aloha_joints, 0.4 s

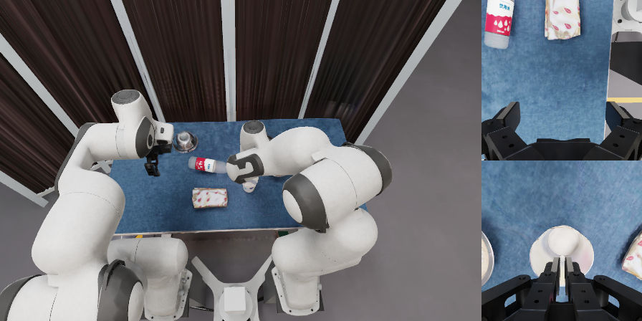R joints 3 -4 20 -154 2 150 128, 381 -88 127, 0 0 -100, -48 88 0, 5. L joints 1 -40 0 -153 0 112 46, 333 252 318, -1 0 -100, -100 0 1, 85. Camera -171 -18 1139, 52 -3 -85, -4 -100 1
[0.009, -0.691, 0.001, -2.663, -0.004, 1.963, 0.795, 1.00, 0.054, -0.066, 0.352, -2.681, 0.037, 2.618, 2.228, 0.06]

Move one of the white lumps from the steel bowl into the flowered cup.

[0.009, -0.691, 0.001, -2.663, -0.004, 1.963, 0.795, 1.00, 0.039, 0.031, 0.351, -2.683, -0.033, 2.709, 2.276, 0.00]
